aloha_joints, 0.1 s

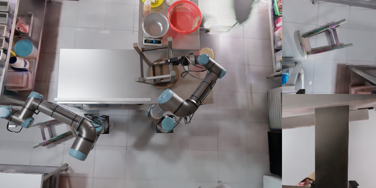R joints 50 -77 83 -27 -42 -73, 484 -270 1199, 0 97 -25, 0 25 97, 45. L joints 153 -96 87 -91 -85 64, 81 808 1217, -1 20 -98, 0 98 20, 88. Camera 3 -3 2736, 15 -4 -99, -1 -100 4
[2.671, -1.668, 1.520, -1.596, -1.478, 1.110, 1.00, 0.876, -1.352, 1.444, -0.478, -0.733, -1.276, 0.51]

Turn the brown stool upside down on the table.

[2.671, -1.668, 1.520, -1.596, -1.478, 1.110, 1.00, 0.841, -1.301, 1.427, -0.424, -0.753, -1.346, 0.50]
